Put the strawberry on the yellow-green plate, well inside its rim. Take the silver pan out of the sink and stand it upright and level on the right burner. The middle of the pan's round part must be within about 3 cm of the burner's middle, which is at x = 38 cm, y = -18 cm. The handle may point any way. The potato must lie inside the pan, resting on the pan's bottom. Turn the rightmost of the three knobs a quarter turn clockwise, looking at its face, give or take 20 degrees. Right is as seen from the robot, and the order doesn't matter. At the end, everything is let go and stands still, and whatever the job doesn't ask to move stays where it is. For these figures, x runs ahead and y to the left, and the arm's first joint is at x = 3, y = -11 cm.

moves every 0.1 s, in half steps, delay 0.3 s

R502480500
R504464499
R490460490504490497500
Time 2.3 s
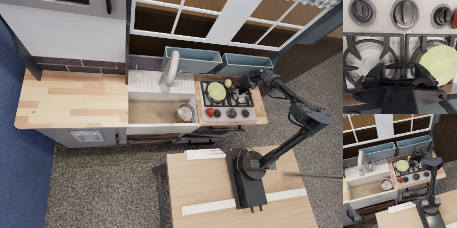C566 R614668351482598499402482490056

R476462482507480493500
R457478467506472491500
R439494456506466491500
R448502463503472493500
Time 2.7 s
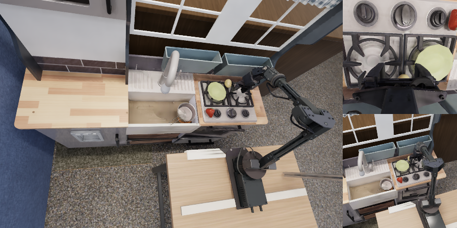C566 R614662351483599501402483487056

R449500467505472493500
R446500461506468489500
R451500464504472491500
R446500463505470493500
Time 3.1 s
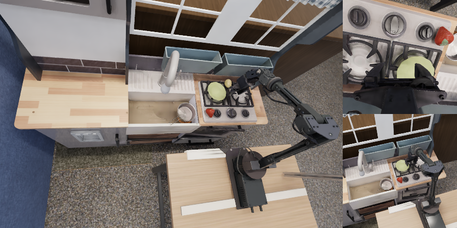C566 R605660343489599501405489471056

R443502458506468491500
R457502467505476493500
R457502465505474493500
R457502463506472491500
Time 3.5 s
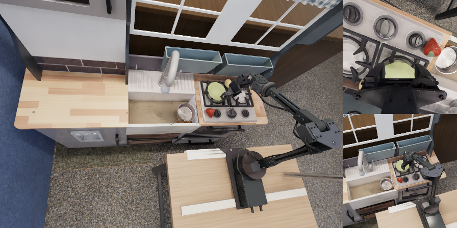C566 R597660336495600503412497453056

R457500465505474493500
R462504470503476495500
R469506475505480493500
R473506476503482493500
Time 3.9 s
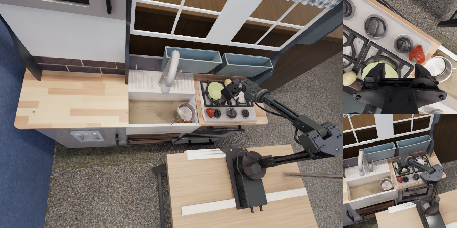C566 R588660328500600507422504438056

R476504480503484495500
R485504486502488498500
R490508492500492498500
R497514496
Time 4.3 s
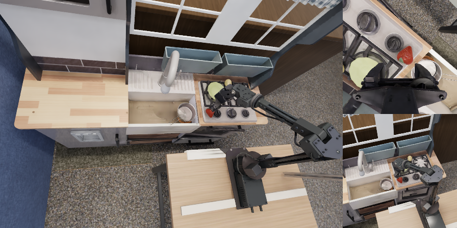C566 R583661324504599509429509431056

R499518496
R499520496
R499522496
R499518494
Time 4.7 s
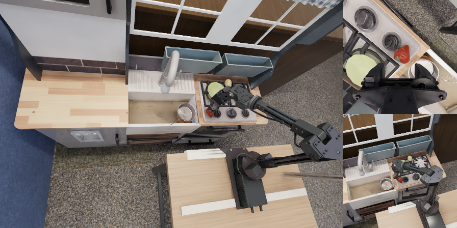C566 R582662323503599511430510429056

R501510494
R499508496
R500508498
R501508496
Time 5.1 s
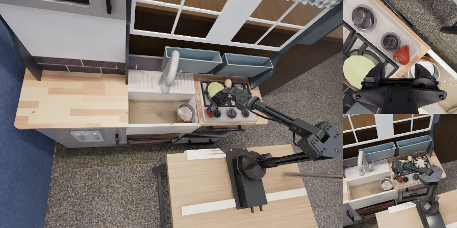C566 R582664323503599511430510429056

R501508496
R499506496
R499506496
R499506496
R500506498
R500506498
R502506498
R499506496
R501522496
R504536497
R507542495
R507538495
R507532495
R505522495
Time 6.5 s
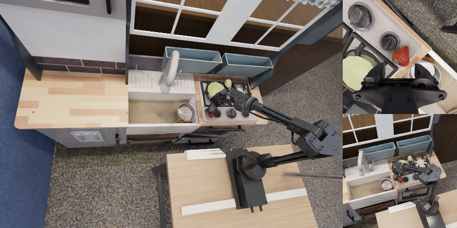C566 R582667323503599512431510429056

R506520497
R506520497
R506522497
R505524495
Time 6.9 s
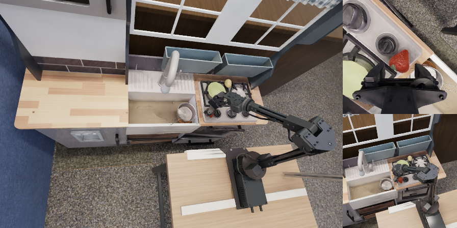C566 R582672323503599511431510428056

R505522495
R505516495
R504510497
R504508497
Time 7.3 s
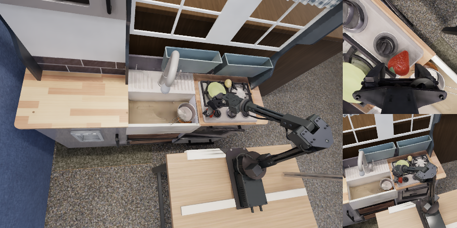C566 R582675323503599511431510428056

R504508497
R502506498
R504506497
R502506498
R502506498
R502506498
R502506498
R504506497
R504506497
R502504498
hold
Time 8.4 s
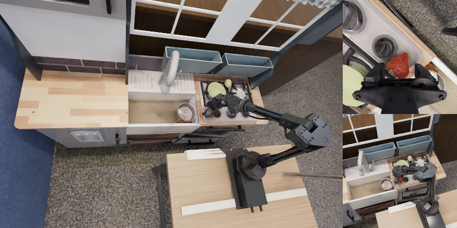C566 R582676323503599511432510428056

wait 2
R500502500500500500493
R500502500500500500493
R502500500502500500486
R502500498500500500486
R500500498500500500486
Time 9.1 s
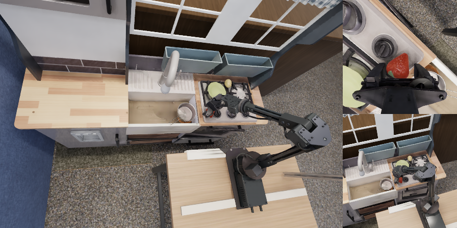C566 R582676322503599511432510428052

R500500500500500500486
R500500500500500500486
R500500500500500500486
R500500500500500500493
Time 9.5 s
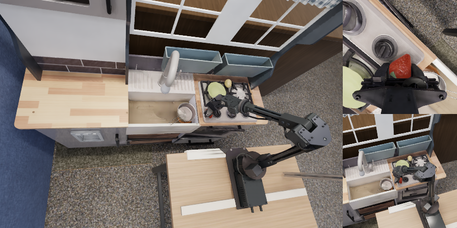C566 R583677322504599511432510428037

R500500500500500500493
R498480498500500500493
R497460496
R496436501
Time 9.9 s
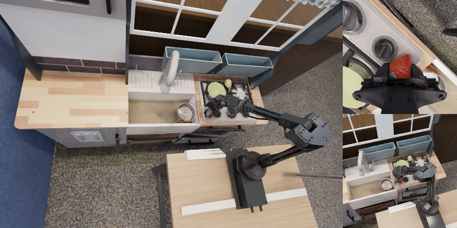C566 R583677322504599511432510428036

R493416507
R504436532503514508490
R514460552502530510490
R526482562498536509490
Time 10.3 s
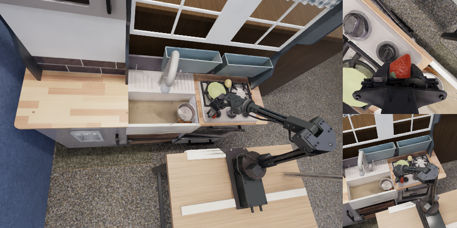C566 R584671321507599508431511428036

R535494569498538509490
R527502548497528505490
R527502550495530505490
R525500556495532507490
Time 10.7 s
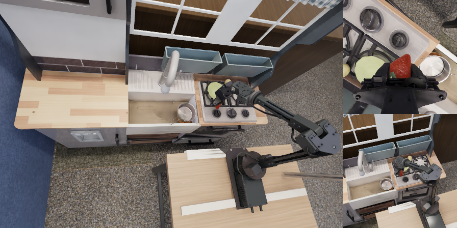C566 R586662331504599510421509439036

R520500545497524507490
R521504539497524507490
R517506538497524507490
R515506536497522505490
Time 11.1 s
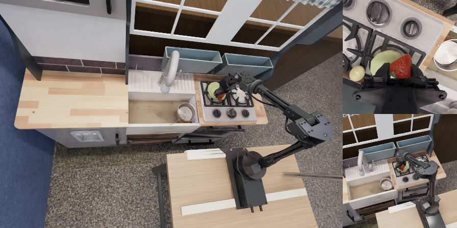C566 R590663342502600507411506454036

R509514525497520505490
R501518514497518507490
R498516509497512505490
R499512506499508504490
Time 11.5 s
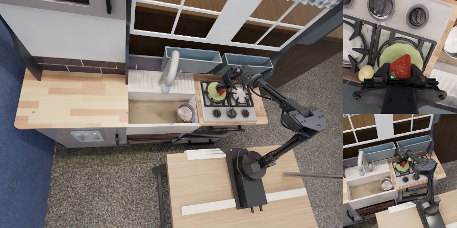C566 R593664349501600506406503467036

R497512505499510504490
R496512503499510504490
R496514501499508504490
R496512503501508504490
